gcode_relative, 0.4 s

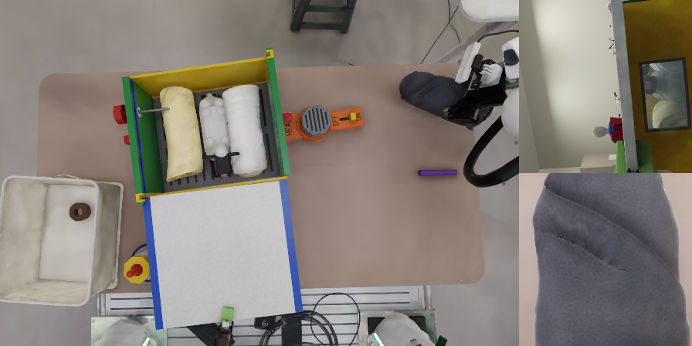R 671 -460 85, 13 31 -94, 93 -37 0, 71. L 196 71 172, 98 -18 0, 0 1 -100, 7. Camera 451 -5 845, 6 1 -100, -2 -100 -1

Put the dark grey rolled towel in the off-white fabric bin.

T1 G91 G1 X0.5 Y0.0 Z30.1 A0.0 B0.0 C0.0 S30.6
T2 G91 G1 X-0.9 Y0.0 Z-6.5 A0.3 B-1.2 C0.0 S0.0
